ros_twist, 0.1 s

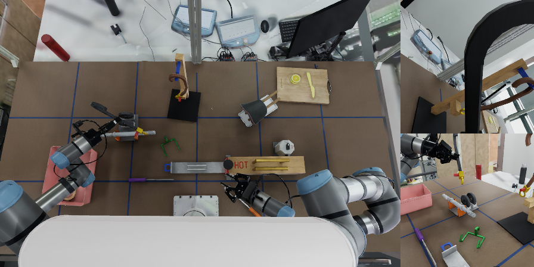R 195 -146 318, 50 74 -45, 82 -58 -4, 45. L 482 372 353, 69 -67 -29, -17 -54 82, 14. Camera 146 -32 1460, 23 0 -97, -1 -100 0

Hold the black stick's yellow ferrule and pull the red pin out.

right_twist: {linear: {x: 0.162, y: 0.178, z: 0.137}, angular: {x: 0.76, y: -0.58, z: 0.11}}
right_gripper: {position: 0.045}
left_twist: {linear: {x: -0.035, y: -0.215, z: 0.082}, angular: {x: -0.59, y: 0.21, z: -0.14}}
left_gripper: {position: 0.000}
